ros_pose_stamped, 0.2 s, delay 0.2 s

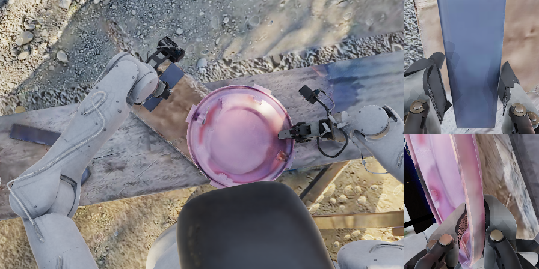R 332 -216 98, 8 87 -48, -4 -48 -87, 8. L 517 100 131, 17 -20 -97, -75 -66 0, 47. Camera 184 35 1247, 16 -2 -99, -15 -99 0
right_pose: {position: {x: 0.3320, y: -0.2155, z: 0.0977}, orientation: {x: -0.861, y: 0.038, z: -0.027, w: 0.507}}
right_gripper: {position: 0.0081}
left_pose: {position: {x: 0.5165, y: 0.0998, z: 0.1312}, orientation: {x: 0.903, y: -0.409, z: 0.119, w: 0.056}}
left_gripper: {position: 0.0468}

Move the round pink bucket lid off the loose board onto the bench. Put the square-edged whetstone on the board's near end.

right_pose: {position: {x: 0.3146, y: -0.2736, z: 0.0946}, orientation: {x: -0.854, y: 0.135, z: -0.077, w: 0.497}}
right_gripper: {position: 0.0000}
left_pose: {position: {x: 0.5167, y: 0.0999, z: 0.1314}, orientation: {x: 0.903, y: -0.409, z: 0.119, w: 0.056}}
left_gripper: {position: 0.0020}
